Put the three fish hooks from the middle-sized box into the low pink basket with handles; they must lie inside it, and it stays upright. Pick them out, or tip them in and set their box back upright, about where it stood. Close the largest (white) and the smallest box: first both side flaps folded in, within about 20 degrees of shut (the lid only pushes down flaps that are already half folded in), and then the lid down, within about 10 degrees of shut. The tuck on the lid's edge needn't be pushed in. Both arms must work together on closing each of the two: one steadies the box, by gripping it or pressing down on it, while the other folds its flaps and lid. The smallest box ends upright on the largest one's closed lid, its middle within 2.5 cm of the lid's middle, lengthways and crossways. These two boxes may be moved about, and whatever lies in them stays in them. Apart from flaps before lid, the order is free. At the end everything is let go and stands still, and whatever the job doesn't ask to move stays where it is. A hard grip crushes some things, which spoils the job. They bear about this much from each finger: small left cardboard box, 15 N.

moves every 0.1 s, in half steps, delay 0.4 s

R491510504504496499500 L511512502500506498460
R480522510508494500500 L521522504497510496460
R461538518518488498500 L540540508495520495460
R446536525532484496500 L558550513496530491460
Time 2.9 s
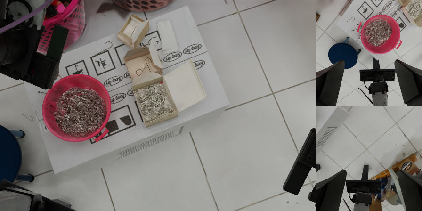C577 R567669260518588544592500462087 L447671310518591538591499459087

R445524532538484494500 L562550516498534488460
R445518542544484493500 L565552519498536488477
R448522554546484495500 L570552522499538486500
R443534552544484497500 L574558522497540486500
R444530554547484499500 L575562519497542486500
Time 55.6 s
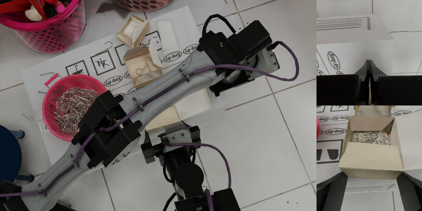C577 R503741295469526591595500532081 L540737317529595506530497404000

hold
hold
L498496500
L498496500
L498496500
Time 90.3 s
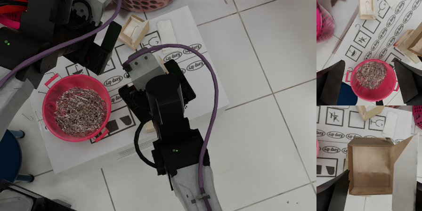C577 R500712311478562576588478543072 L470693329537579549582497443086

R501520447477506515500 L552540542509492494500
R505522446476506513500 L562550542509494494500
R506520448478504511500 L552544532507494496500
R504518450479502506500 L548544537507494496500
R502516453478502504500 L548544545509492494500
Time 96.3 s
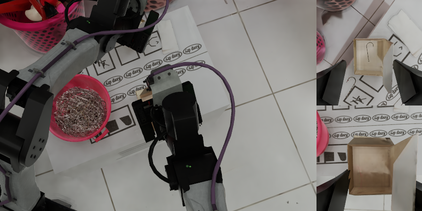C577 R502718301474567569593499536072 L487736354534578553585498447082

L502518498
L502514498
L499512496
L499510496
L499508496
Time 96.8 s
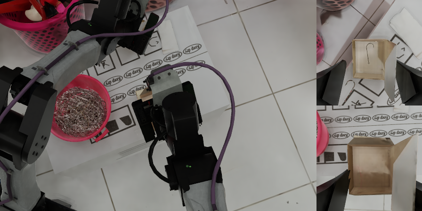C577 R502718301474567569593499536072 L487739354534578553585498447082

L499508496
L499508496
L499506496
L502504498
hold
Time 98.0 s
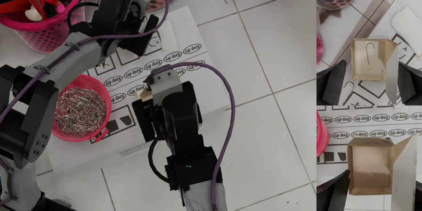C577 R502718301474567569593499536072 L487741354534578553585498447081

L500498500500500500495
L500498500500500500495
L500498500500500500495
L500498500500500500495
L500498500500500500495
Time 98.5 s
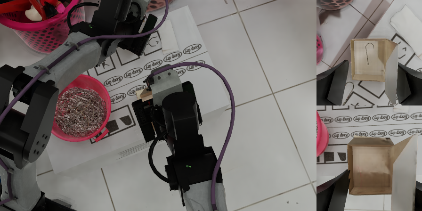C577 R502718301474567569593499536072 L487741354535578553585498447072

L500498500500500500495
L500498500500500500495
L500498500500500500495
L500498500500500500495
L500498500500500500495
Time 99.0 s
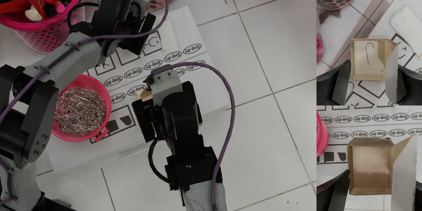C577 R502718301474567569593499536072 L487741354535578553585498447064

L500498500500500500495
L500498500500500500495
hold
hold
hold
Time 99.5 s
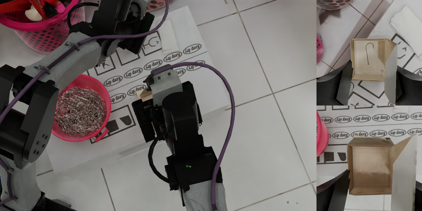C577 R502718301474567569593499536072 L487741354535578553585498447056

L500498500500500500508
hold
hold
L500496500
L500486500
L500476500
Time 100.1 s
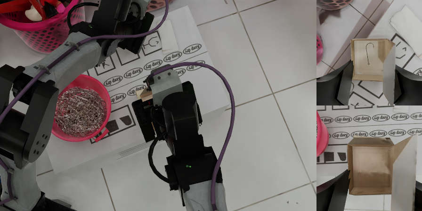C577 R502718301474567569593499536072 L487741354535578553585498447055

L502456500
L502438498
L500416492
L501398484504496497500
L495384466507486496500
L488382453508478498500
L486400450506474499500
L473424436502466502500
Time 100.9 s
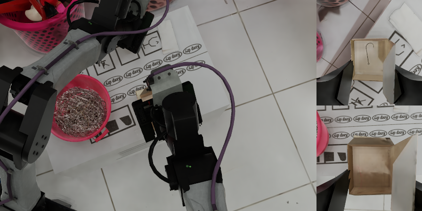C577 R502718301474567569593499536072 L486738353533580550585498447055

L457444429497456505500
L452456436495456507500
L448444443497452507500
L442436445501448506500
L445448452501456506500
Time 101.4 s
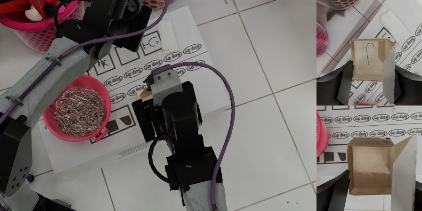C577 R502718301474567569593499536072 L485719345530577557590498456055

R499500504 L438452447501452506500
R497500507 L430460439501448506500
R497502507 L440474447499456506500
R490504529 L435486440502456508500
R480506551498500502500 L428500437502452508500
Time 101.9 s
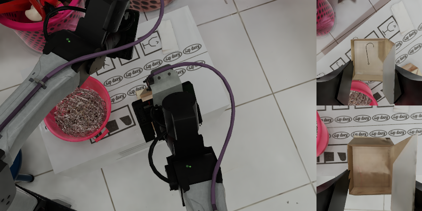C577 R502718301474567569593499536072 L479710338516577561597499475055

R478506560 L432506438502456508500
R469502576 L433504442504458507500
R464498583 L436500448505460505500
R456500595503498505500 L433506444506458507500
R465502568 L448500458506468507500
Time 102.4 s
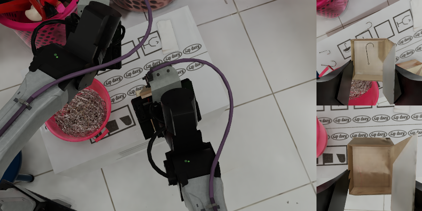C577 R502720303475568568593499536072 L469708329501579562600501498055

R467512566 L454498467506472507500
R463516569 L459496470506474507500
R461516569 L461496471506478507500
R467536556 L467494476506482507500
R472548544 L474492483506486507500
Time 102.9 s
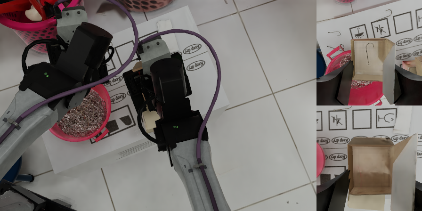C577 R497722317474568568593499536072 L461711321489579560599502516055

R479538537 L479492486506490507500
R478538533 L479492486506490507500
R481538526 L479492486506492507500
R481546526 L479490488506492507500
R482546522 L483490489505492505500
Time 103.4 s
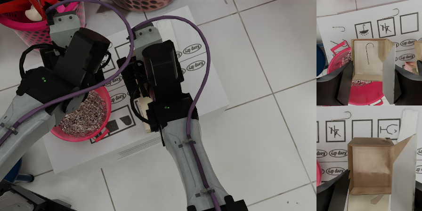C577 R494728325473568568593499537072 L459711319485579560597502522055

R483538518 L489494494503494505500
R485530515 L491500496
R486526513 L495504497
R487532509
R489540506
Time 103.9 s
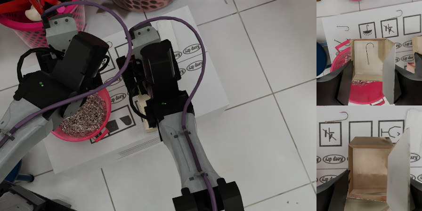C577 R493734328473568568593499537072 L457710317482577561597503525055

R489542504495502503500
R490542502495502503500
R490540500495502503500
R490534500495500503500
R489532498495500503500
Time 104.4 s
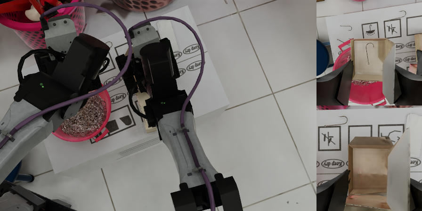C577 R492735330473566570593499537072 L456710317479577561596505527055

R491534496495500503500
R491532496495500503500
R491534496493500504500
R493532493492500502500
R493520493
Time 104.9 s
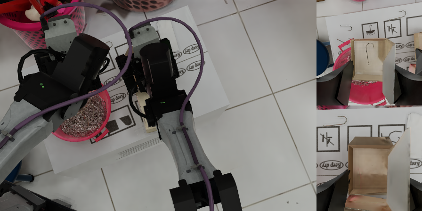C577 R492736331473566570593499537072 L456710317479577561596505527055

R493506497
R493506497
R495504497
R498504498
R498504498
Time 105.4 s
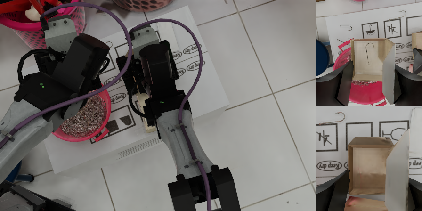C577 R491740331473567569593500536072 L456710317479577561596505527055

R498504498498500500514
R498504498498500500511
R500500500500500500507
R505490503
R505488503
R505488503
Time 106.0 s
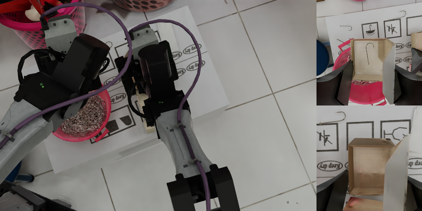C577 R491741330473568568593501536080 L456710317479577561596505527055

R505482505
R505476505504500501500
R505460503506500501500
R504444499509500502500
R507424486506500501500
R513404473
R521394453502500500500
R528400437
R527430441
R537448433498500500500
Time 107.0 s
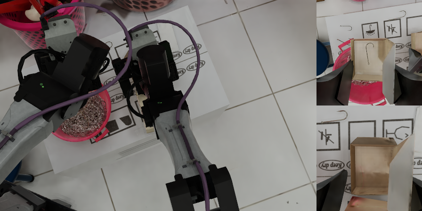C577 R490739330472567569593501536084 L456710317479577561596505527055

R546458427502502502500
R545462432
R549452439518502507500 L506500501
R551452442529504510500 L512500500
R550462447531504512500 L514500499
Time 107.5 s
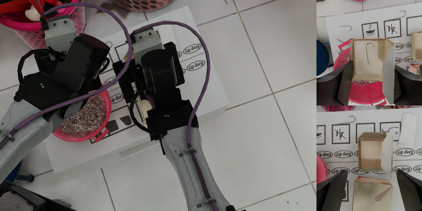C577 R494724322472565571593501536084 L456710317479577561596505527055

R550450463540504514500 L533502493
R547438472550504516500 L553504489
R543440473548502517500 L555500489
R542436475550502516500 L557494490502494502500
R539432480552502516500 L557488490505490503500
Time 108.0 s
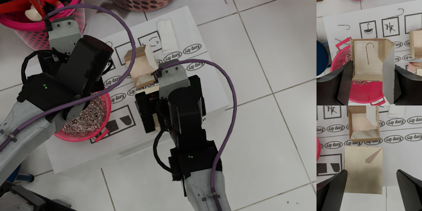C577 R505723306475562574595502531084 L458711316481577561597505525055

R541436471552502516500 L567490488505490505500
R525438485543500512500 L542490494505488505500
R522438489541500512500 L537492492504488507500
R522442487541498510500 L539492492504488507500
R533456473541500512500 L559492488506490509500
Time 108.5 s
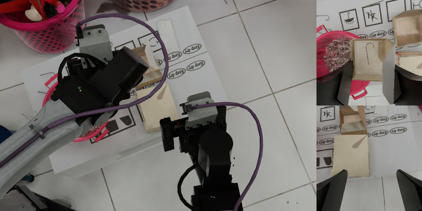C577 R516722297475545586597504526084 L473713312485579560598504520055

R521456481536498507500 L541494490504492507500
R507460493532496506500 L537498490504490509500
R500464500531496504500 L537500490504488509500
R504480497525498503500 L544500493506490509500
R503494495517498503500 L542516487504492509500
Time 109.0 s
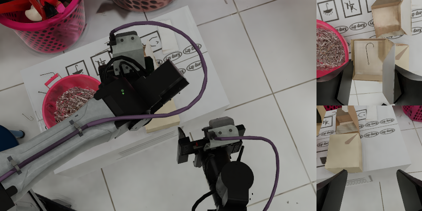C577 R523721292477530593597507522084 L488714309485579560598503520055

R502490500516496501500 L527524492504492509500
R500482502516496499500 L510520500506490509500
R500482502512498500500 L503522504506492509500
R500480500512498500500 L502518508507494507500
R500482500510498500500 L502518510507494507500
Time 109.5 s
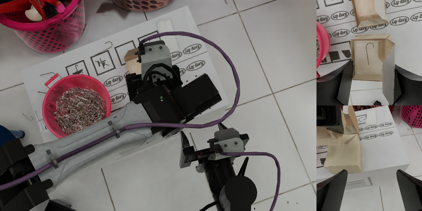C577 R524721290476521595597508523084 L500718305484579559598504521055

R500486498508498500500 L500514510507494507500
R499490496506498499500 L498514511507496507500
R499492496 L497514513509496506500
R500492498 L497514513509496506500
R500492500 L494520511507496507500
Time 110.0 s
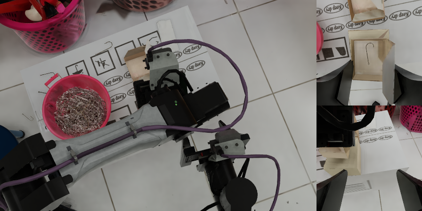C577 R524720291476518595597507523084 L503723304482580558597506523055

R500492500 L490524510507496507500
R502494500 L487522509506496509500
R502496500 L486520509506496509500
R502496500 L487516509506496509500
R500494500 L486512509506496509500
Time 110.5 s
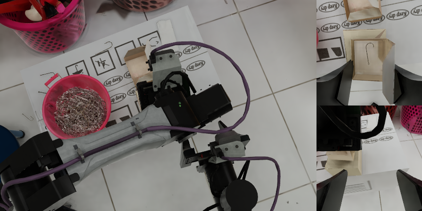C577 R524720291475517595597507524084 L504725304482579558597505523055

R500496500 L485510507506498509500
L485510507506498509500
L483510508506498509500
L485508507506498509500
L487506507506498507500
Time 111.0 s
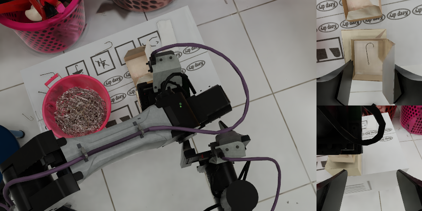C577 R524719291475516596597507524084 L504727304482579558597505523055

L491504506503498505500
L495502503
L495502503
L496502501
L496502501
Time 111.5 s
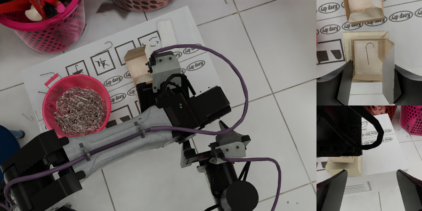C577 R524719291475516596597506524084 L503728305480578560597506524055

L496502501
hold
hold
hold
hold
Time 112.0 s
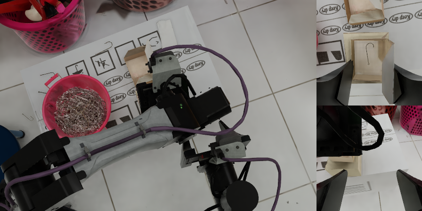C577 R524719291475516596597506524084 L503728305480577561597507524055

L498502498500500500529
L498502498500500500529
L500500498500500500520
L504494501
L504494501
L504494501
L504486501
L504478501
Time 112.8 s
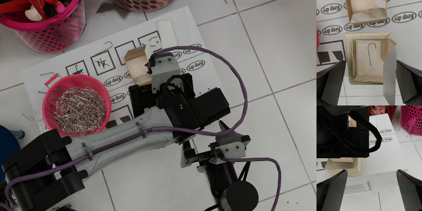C577 R524719291475516596597506524084 L502729305478577560597508524084

L505458503
L507438503
L506412507
L499398506
L491388508
L485384507
L479404506497502505500
L474426503495506507500
L470458502489518508500
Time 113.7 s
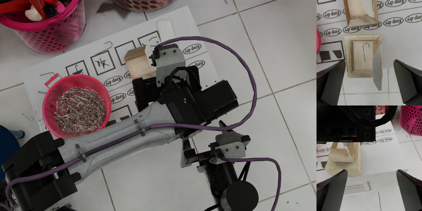C577 R524719291475516596597506524084 L506719306480576561597505525084

L472472504487530505500
L477476509485542499500
L486476509482552491500
L498472513483558485500
L509474516484562483500
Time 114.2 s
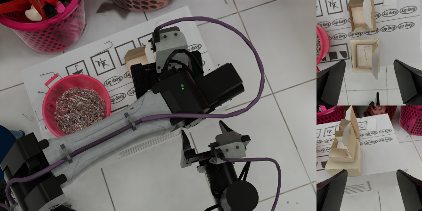C577 R524719291475516596597506524084 L505707310480576561597507523084

L513478516484564483500
L515480515484566483500
L517478515484568481500
L517474513483570479500
L518472509485570479500
